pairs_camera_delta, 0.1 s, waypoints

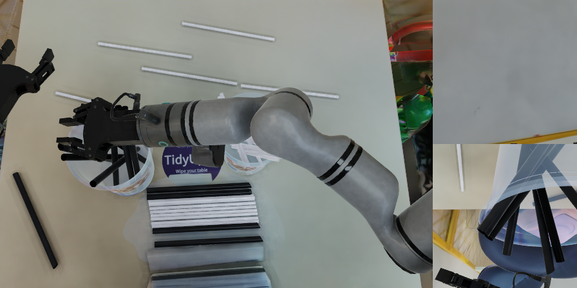R -213 -18 643, -91 4 41, -6 97 -23, 24. L -307 -146 718, 25 -82 52, 97 24 -8, 64. Camera 849, 0 -29 -96

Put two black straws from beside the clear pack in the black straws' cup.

R: position x=+10 y=+20 z=-52 rotation rx=+0.7 ry=+0.1 rz=-0.3 grip=-5
